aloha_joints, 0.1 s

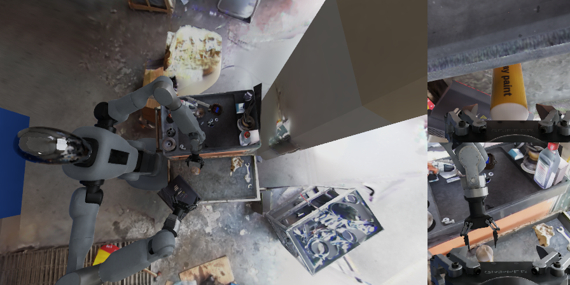R joints 71 34 -103 100 77 -26 -53, 474 -133 271, 16 67 -72, 97 -23 1, 97. L joints 136 65 -55 -93 97 9 -27, 452 9 -21, -3 -61 -79, 100 -4 -1, 85. Camera 602 -21 1305, -3 17 -98, 99 14 0
[2.367, 1.141, -0.957, -1.630, 1.692, 0.164, -0.475, 0.84, 1.232, 0.588, -1.800, 1.742, 1.337, -0.453, -0.918, 0.96]

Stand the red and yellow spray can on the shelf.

[2.420, 1.177, -0.976, -1.599, 1.681, 0.162, -0.442, 0.83, 1.232, 0.588, -1.800, 1.742, 1.337, -0.453, -0.918, 0.96]
